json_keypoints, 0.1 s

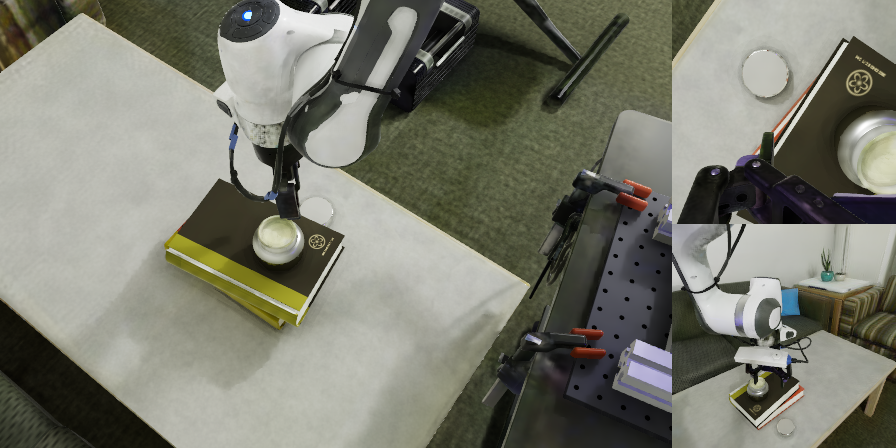R 569 -26 172, -8 -5 -100, -48 88 0, 89. Camera 272 433 1001, 22 -45 -86, -90 -44 0
{"arm": {"points": [578.2, -20.1, 291.8, 594.7, -73.2, 172.4, 542.4, 22.1, 172.3]}}

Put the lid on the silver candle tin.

{"arm": {"points": [575.0, -41.6, 289.0, 606.2, -83.6, 168.0, 531.8, -4.2, 170.2]}}
